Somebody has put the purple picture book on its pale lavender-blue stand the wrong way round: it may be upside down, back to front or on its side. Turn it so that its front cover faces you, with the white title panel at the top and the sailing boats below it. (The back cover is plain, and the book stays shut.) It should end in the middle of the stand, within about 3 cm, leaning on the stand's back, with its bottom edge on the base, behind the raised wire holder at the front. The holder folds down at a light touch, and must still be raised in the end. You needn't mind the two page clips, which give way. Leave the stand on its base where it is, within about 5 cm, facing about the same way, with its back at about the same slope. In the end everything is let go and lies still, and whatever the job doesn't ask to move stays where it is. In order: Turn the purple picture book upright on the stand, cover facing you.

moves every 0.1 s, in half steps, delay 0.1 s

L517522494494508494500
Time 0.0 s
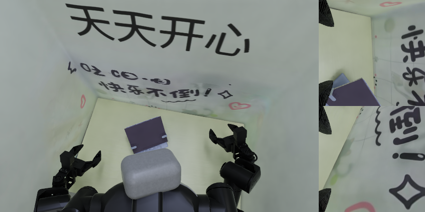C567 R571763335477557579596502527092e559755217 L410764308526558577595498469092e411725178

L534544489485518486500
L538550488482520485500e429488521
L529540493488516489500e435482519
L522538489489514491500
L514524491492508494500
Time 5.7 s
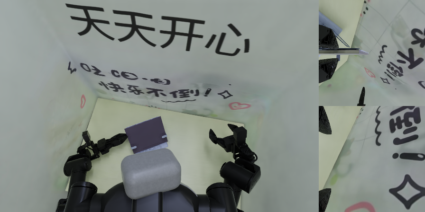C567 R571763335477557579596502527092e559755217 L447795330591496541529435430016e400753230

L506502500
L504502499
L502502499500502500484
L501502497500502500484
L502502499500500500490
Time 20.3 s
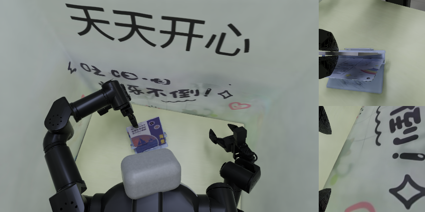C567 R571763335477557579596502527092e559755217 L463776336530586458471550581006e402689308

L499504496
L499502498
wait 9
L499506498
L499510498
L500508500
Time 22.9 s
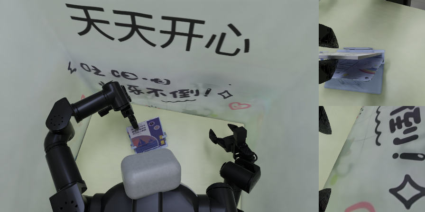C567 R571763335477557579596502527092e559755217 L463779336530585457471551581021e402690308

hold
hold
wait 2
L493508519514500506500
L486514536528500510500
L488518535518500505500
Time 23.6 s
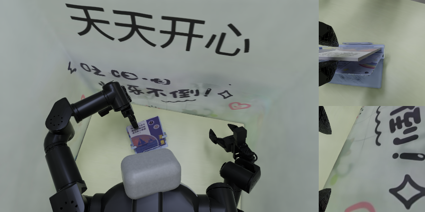C567 R571763335477557579596502527092e559755217 L462780339527589464469544585024e402690308

L489526531506500500500
L484510535503500501516
L481484533498500501516
L483452537500500500512
L482436535503498501505
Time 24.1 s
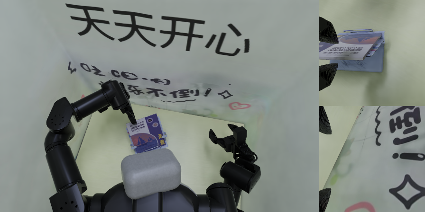C567 R571763335477557579596502527092e559755217 L458779347526591467469540586038e403688308

L487414519
L491400505
L496436501
L497480503
hold
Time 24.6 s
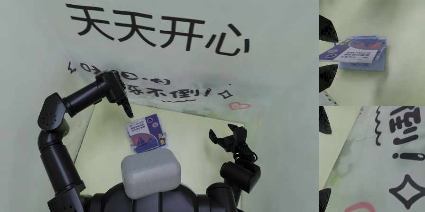C567 R571763335477557579596502527092e559755217 L457763350526591469469539587039e402679308

hold
hold
hold
hold
hold
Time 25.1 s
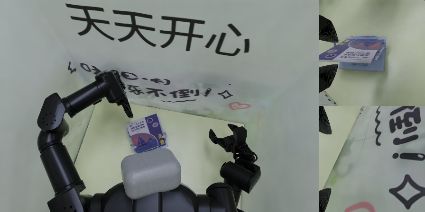C567 R571763335477557579596502527092e559755217 L457763350526591469468539587039e401679308

hold
hold
hold
hold
hold
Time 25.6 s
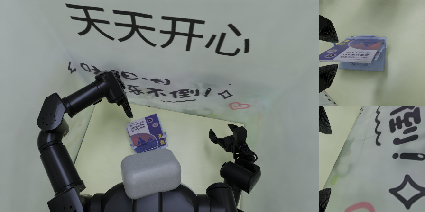C567 R571763335477557579596502527092e559755217 L457763350526591469468539587039e401679308

hold
hold
hold
hold
hold
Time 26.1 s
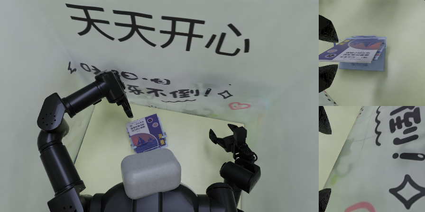C567 R571763335477557579596502527092e559755217 L457763350526591469468539587039e401679308

done
